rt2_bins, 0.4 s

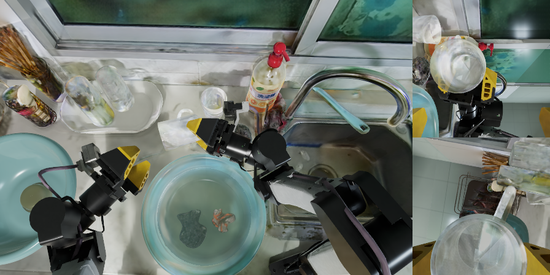R 380 -41 200, 63 77 8, 17 -3 -98, 64. L 334 90 230, 50 -87 -1, 2 0 100, 93. Camera 140 3 768, 34 -11 -93, -31 -95 0

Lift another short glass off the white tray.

0 128 128 127 128 128 128 96 128 128 128 128 128 128 1
